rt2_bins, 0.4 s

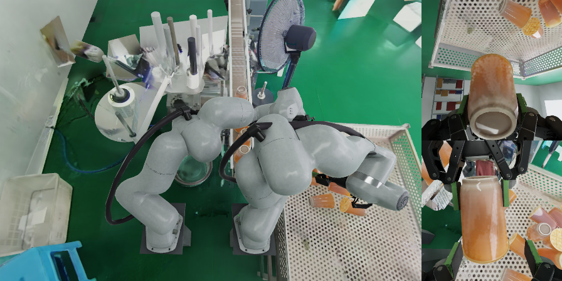R 196 -514 198, 59 32 -74, 48 -88 1, 88. L 245 -469 202, -66 -39 -64, 51 -86 0, 66. Camera -162 -27 1178, 45 1 -89, 1 -100 -1

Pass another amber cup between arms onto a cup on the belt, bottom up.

0 119 123 141 128 128 128 0 140 168 139 154 98 135 129
